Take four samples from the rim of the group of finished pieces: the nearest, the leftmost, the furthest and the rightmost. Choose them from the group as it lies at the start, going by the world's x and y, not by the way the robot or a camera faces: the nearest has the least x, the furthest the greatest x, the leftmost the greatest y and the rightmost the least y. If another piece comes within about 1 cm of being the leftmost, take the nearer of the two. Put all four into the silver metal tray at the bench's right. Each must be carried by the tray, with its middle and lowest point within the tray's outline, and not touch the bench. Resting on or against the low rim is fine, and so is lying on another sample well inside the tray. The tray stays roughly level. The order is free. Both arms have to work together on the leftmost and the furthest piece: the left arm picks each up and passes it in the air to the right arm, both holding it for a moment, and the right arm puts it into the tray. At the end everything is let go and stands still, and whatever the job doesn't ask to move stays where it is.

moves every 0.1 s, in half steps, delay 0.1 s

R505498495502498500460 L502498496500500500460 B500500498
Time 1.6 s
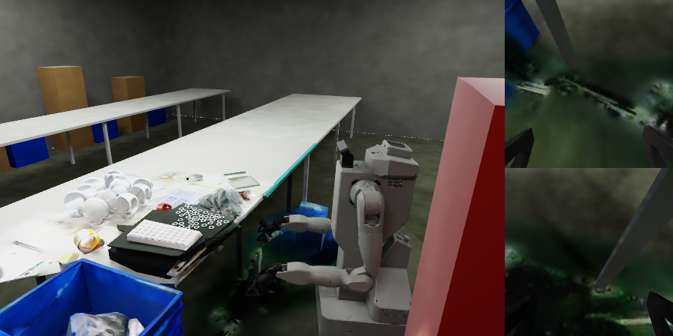C520 R504813762421559514509488599089e654786740 L486813621420559501512515598089e638786612 E500527

R511502493502498500460 L507502495500500500460
R524496483508492499468 L514500486500498500467
R539496475512488497488 L519498476500498502488
R554492467522478497500 L532494462502496504500
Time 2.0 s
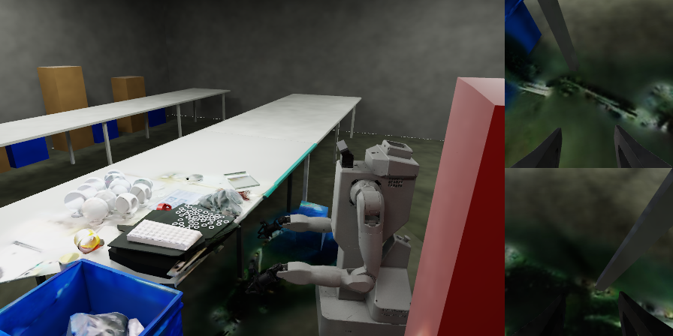C520 R505811759419558513505484599042e657785742 L486811620419558500511515598042e639786612 E500527

R560486465530472496500 L539488453503492506500
R559482469534466498500 L543476442503488510500
R552478478538464497500 L546470446503488512500
R546474482540462497500 L546460446506484515500
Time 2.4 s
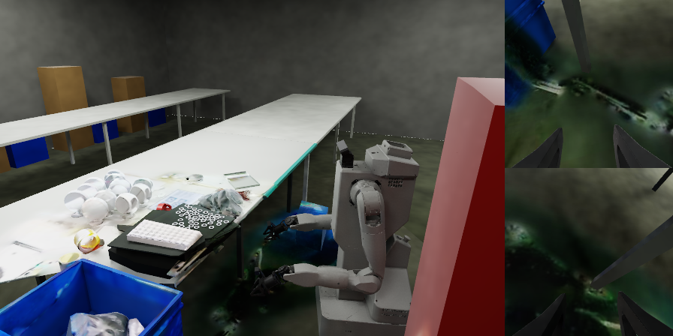C520 R516807748418556507483465592042e668782755 L493806608416553496504514599041e647786611 E500527

R542470483542462499500 L546458450508482515500
R538466483544460501500e514450615 L541456459508482515500
R540464481544456499500e506444616 L538456463508484515500
R538462481544456499500e496438617 L530456468506486513500
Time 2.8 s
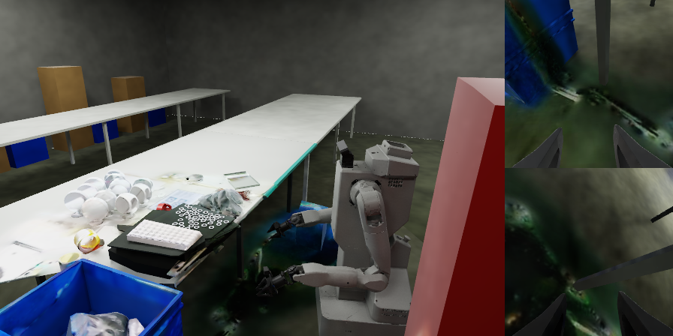C520 R523801744417555501463443573042e672774774 L501795597411543487490509599041e656785614 E500527

R534458484546456500500e486432617 L529458470506486513500
R534454482546454500500e477426614 L523462477505490511500
R530446482548454500500e467422611 L522466481505492507500e520496498
R530440482549456502500e462418605 L518468482503492506500e516496486
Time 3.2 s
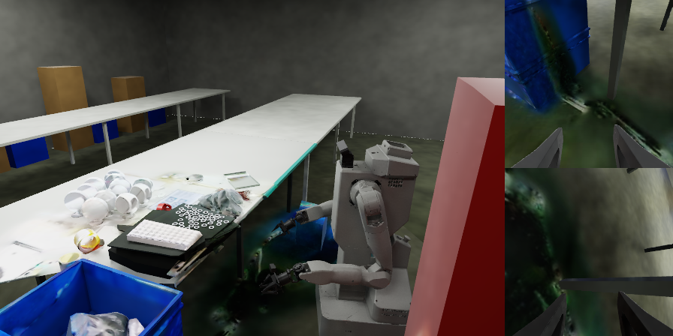C520 R530795738418557492446429544042e671764792 L505785591409536480480504598041e661785618 E500527

R528434483547456502500e457418598 L516470482501494506500
R526434485542460501500e461424581 L512472482500496504500
R523434487536466502500e463434565 L512476484502496504500
R513440490525478505500 L509478489
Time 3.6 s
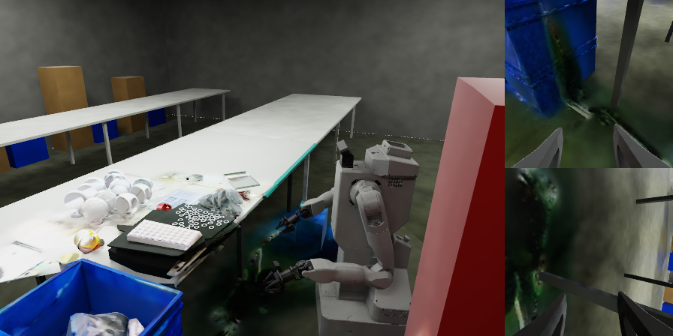C520 R537785732422561486438422506042e664751808 L508778587408532477476502597041e663784617 E500527

R509452493517486504500 L509484491500498502500e508498481
R509466491510490501500 L509490493e510496479
R505472495508494501500 L509492493
R500480500 L505494495
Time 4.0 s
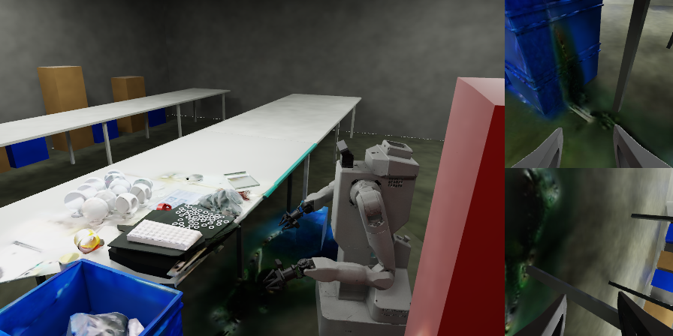C520 R541776729423561484439421490042e661744814 L510774585408530475474500597041e664784616 E500527

R496486502e503508494 L502498498
R497496504e507510491
R496500502
L502504500
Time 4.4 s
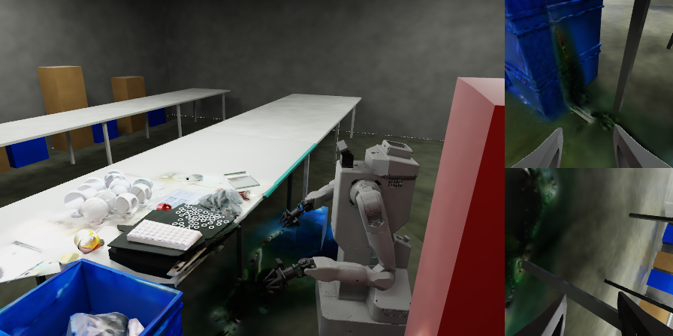C520 R541773730422561485440421488042e660743815 L510773584408530475474500597041e664784615 E500527

L502504500
R496500502
R496500502
hold
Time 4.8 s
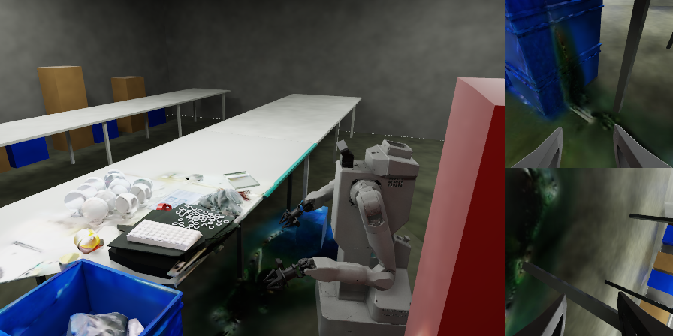C520 R541774730422561485440421488042e660743814 L510773584408530475474501597041e664783615 E500527

R498488502e500486500 L500488500e500486504
R498472502e500470502 L500474500e498472504
R498458502e500458502 L500458500e498462504
R498454502e500456502 L500454500e498458502
